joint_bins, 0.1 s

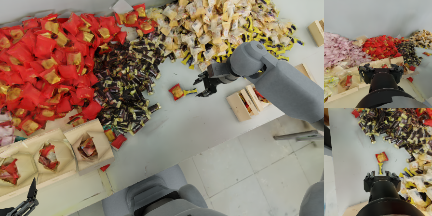R joints -45 25 -9 101 -8 -32 -72, 377 -329 41, 4 19 -98, 98 -19 1, 49. L joints 130 -72 -75 -137 -28 31 32, 294 341 177, 78 -21 -59, -27 -96 0, 102. Camera 265 38 801, 11 -25 -96, -37 -91 19

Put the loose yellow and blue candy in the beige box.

128 129 127 127 127 127 128 121 128 128 128 128 128 128 128 255
